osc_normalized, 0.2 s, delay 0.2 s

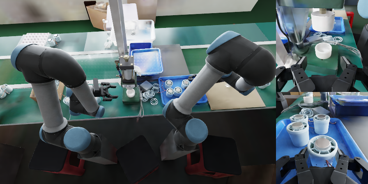R 398 -400 36, 8 90 -42, 100 -9 0, 56. L 323 133 119, 16 -89 -43, -98 -17 0, 72. Camera -173 -4 945, 50 -2 -86, -6 -100 -2

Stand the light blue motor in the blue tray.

[-0.007, -0.099, 0.079, 0.000, 0.000, 0.000, -0.80, 0.000, 0.000, 0.000, 0.000, 0.000, 0.000, -0.70]
